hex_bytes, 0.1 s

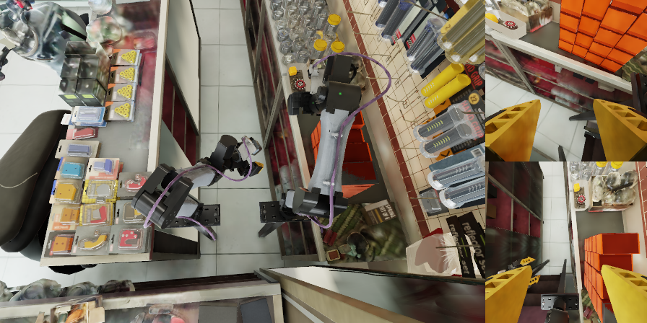R 225 680 442, -3 88 48, 100 1 5, 93. L 74 925 363, 79 53 32, 46 -15 -87, 69. Camera 994, 2 94 35, 100 -3 0

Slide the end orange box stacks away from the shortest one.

8008008008008008000007D683F89479F83A84D4EA
